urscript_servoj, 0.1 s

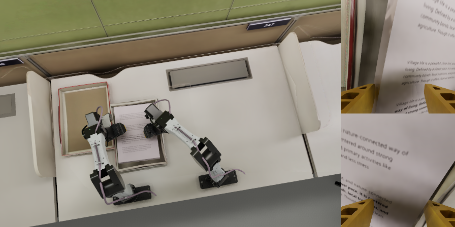R joints 37 116 90 -55 -21 25, 298 66 89, -10 37 -92, 21 -90 -39, 53. L joints 13 101 73 -61 25 -1, 329 240 106, 13 -39 -91, 22 -89 41, 51. Camera 81 10 1431, 22 -4 -98, -18 -98 0
servoj([0.6400, 2.0213, 1.5623, -0.9633, -0.3582, 0.4367]) # right
rq_move(110) # right
servoj([0.2354, 1.7583, 1.2781, -1.0605, 0.4304, -0.0134]) # left
rq_move(116) # left

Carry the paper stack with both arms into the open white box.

servoj([0.6719, 2.0141, 1.5269, -0.8740, -0.4498, 0.4406]) # right
rq_move(112) # right
servoj([0.2161, 1.8110, 1.2017, -1.0023, 0.5533, 0.0023]) # left
rq_move(119) # left
